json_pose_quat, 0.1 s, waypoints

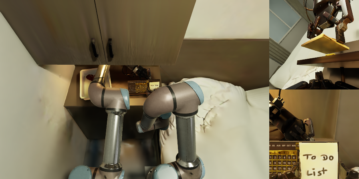R 616 -221 96, 90 9 -42, 10 -100 0, 79. L 698 -207 87, -49 -78 -40, -42 61 -68, 0. Camera -87 -41 1088, 57 -2 -82, -2 -100 2
{"right": {"position": [0.616, -0.221, 0.096], "rotation": [0.028, -0.841, -0.040, -0.539], "gripper": 0.079}, "left": {"position": [0.698, -0.207, 0.087], "rotation": [0.335, 0.075, -0.832, 0.436], "gripper": 0.000}}

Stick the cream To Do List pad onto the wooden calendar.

{"right": {"position": [0.619, -0.227, 0.094], "rotation": [0.020, -0.846, -0.035, -0.531], "gripper": 0.038}, "left": {"position": [0.686, -0.221, 0.070], "rotation": [0.340, 0.051, -0.833, 0.433]}}
